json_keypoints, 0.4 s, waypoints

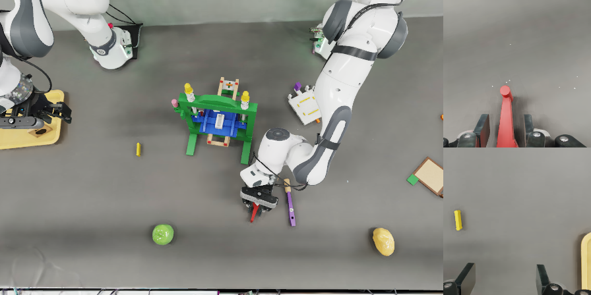R 468 -514 303, 0 0 -100, 0 -100 0, 60. L 733 123 30, 58 -16 -80, -31 -95 -3, 35. Camera 827 39 1061, -32 -4 -95, 0 100 -4
{"right": {"points": [467.8, -513.8, 423.5, 468.5, -474.1, 303.4, 468.1, -554.1, 303.6]}, "left": {"points": [663.4, 142.5, 126.0, 724.0, 96.7, 29.0, 741.3, 149.0, 30.9]}}

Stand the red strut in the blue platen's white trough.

{"right": {"points": [469.0, -514.1, 424.1, 468.9, -473.4, 304.2, 468.9, -553.9, 303.9]}, "left": {"points": [671.4, 140.5, 121.6, 730.1, 94.6, 23.5, 747.6, 146.7, 25.0]}}
